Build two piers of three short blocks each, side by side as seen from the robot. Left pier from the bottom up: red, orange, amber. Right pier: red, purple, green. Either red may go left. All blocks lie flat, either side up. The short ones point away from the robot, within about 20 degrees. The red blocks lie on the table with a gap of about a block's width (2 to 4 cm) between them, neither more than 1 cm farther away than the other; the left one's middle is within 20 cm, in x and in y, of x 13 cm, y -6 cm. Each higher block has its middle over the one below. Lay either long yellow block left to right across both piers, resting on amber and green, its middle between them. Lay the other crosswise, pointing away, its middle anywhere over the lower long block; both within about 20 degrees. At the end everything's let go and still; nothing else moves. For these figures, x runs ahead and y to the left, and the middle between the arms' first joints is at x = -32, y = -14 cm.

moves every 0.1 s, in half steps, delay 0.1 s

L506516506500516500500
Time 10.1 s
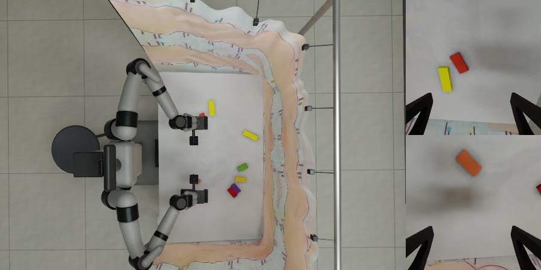C589 R486956173503600500600497499089e431870118 L486955264504600501400504499089e429869318

R496504502 L514528510500530500500
R496504502 L514536518502534502500
L512536516502536504500
L512536516502536504500e508498494
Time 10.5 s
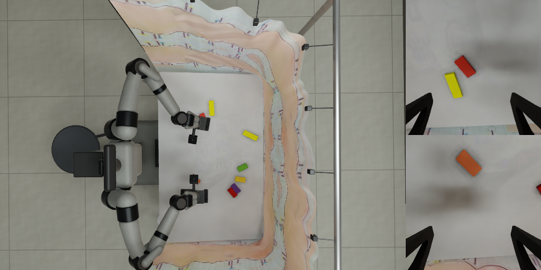C589 R486956173503600500600497499089e431870118 L489962266504600499403504524089e429869318

L514536514502536502500e510502494
L522530508502538498500
L526528506500538498500
L518536506500536502500
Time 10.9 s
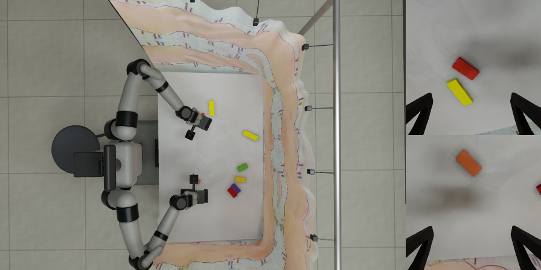C589 R486956173503600500600497499089e431870118 L491970269502600500413502549089e430871317

L518538510500536500500
L520536506500538500500
L520536504500536500500
L520534504500536500500
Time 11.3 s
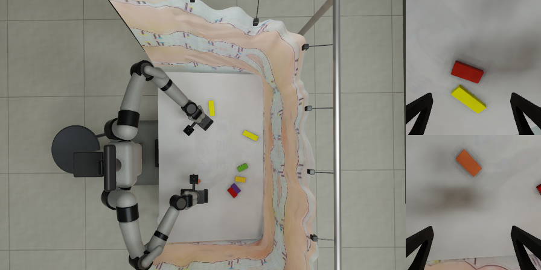C589 R486956173503600500600497499089e431870118 L493978273500600501429499570089e433875317

L520534502498538500500
L516520498498522498500
L512516496498518498500
L514518494498522500500
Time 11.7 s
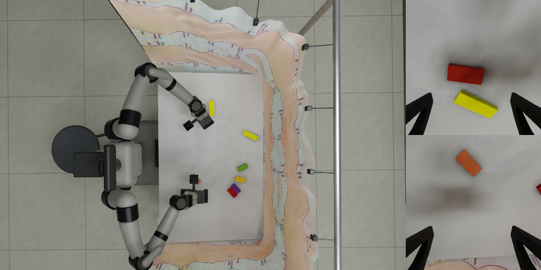C589 R486956173503600500600497499089e431870118 L495983274499600500444499583089e437879315

L514522498500520500500
L512512496500514498500
L508508492498508498500
L510508494
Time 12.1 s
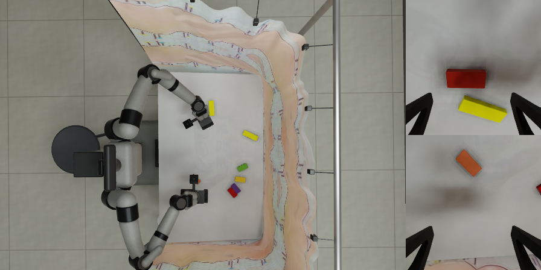C589 R486956173503600500600497499089e431870118 L496987275499600501454499589089e439882314

L508510494498502498500
L508510492498504498500
L510508494
L510508494498504498500
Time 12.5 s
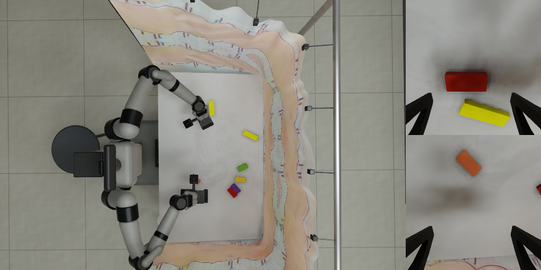C589 R486956173503600500600497499089e431870118 L496989275499600501455499589089e439883314

L508506494
L508500492
L508498494
L508496494
